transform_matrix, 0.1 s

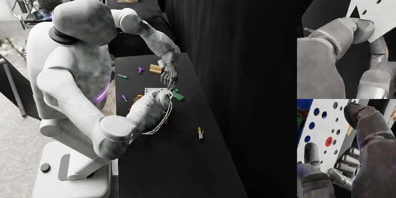R 384 -31 191, -41 61 -68, -87 -4 49, 47, tips -51 -67 200, -48 -124 200, -24 -78 97, -5 -82 91, 16 -87 80. L 485 65 163, -42 -88 -20, 4 21 -98, 0, tips -38 90 188, -39 96 188, -25 77 99, -5 79 94, 14 83 85. Camera 259 -829 1058, 8 68 -73, 99 -12 0
right matrix: -0.268 -0.870 -0.414 0.384 -0.795 -0.044 0.606 -0.031 -0.545 0.491 -0.679 0.191; gripper: 0.047; thumb: -0.051 -0.067 0.200; index: -0.048 -0.124 0.200; middle: -0.024 -0.078 0.097; ring: -0.005 -0.082 0.091; little: 0.016 -0.087 0.080
left matrix: -0.907 0.035 -0.420 0.485 0.418 0.208 -0.884 0.065 0.056 -0.977 -0.204 0.163; gripper: 0.000; thumb: -0.038 0.090 0.188; index: -0.039 0.096 0.188; middle: -0.025 0.077 0.099; ring: -0.005 0.079 0.094; little: 0.014 0.083 0.085

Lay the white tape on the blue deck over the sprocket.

right gripper: 0.049; thumb: -0.051 -0.068 0.199
left matrix: -0.911 0.031 -0.412 0.484 0.409 0.202 -0.890 0.062 0.055 -0.979 -0.197 0.159; thumb: -0.038 0.090 0.189; index: -0.039 0.096 0.189
